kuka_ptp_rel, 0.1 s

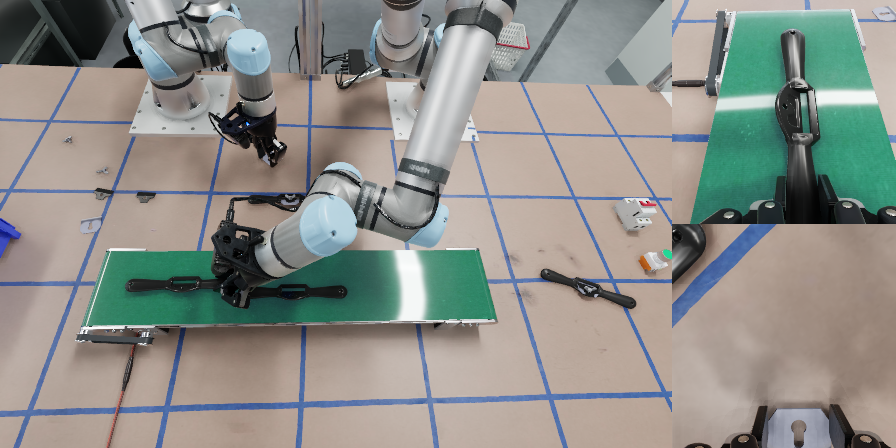R joints 118 -93 148 -146 -91 -289, 208 -111 15, 0 0 -100, -68 -73 0, 43. L joints -110 -129 -90 -32 51 62, 579 -163 87, 0 -67 -74, -100 0 1, 25. Camera 808 13 706, -50 7 -86, 3 100 6

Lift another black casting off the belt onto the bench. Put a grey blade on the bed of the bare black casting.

R: PTP_REL {A1 -0.04, A2 -1.18, A3 0.28, A4 -0.39, A5 -1.54, A6 -1.10}
R: GRIP(2.8)
L: PTP_REL {A1 -0.71, A2 2.00, A3 -2.01, A4 -2.13, A5 -0.41, A6 3.10}
L: GRIP(0.0)
